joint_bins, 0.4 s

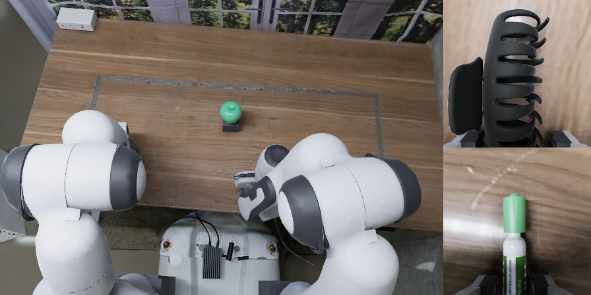R joints 15 23 0 -155 -6 178 60, 367 -141 16, 0 0 -100, 11 -99 0, 24. L joints -10 26 12 -146 -31 170 -22, 421 319 22, 0 0 -100, 99 16 0, 48. Camera 61 -1 1163, 35 1 -94, 4 -100 1

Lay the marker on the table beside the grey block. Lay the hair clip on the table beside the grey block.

129 129 127 129 128 128 128 26 129 129 127 128 127 129 129 108
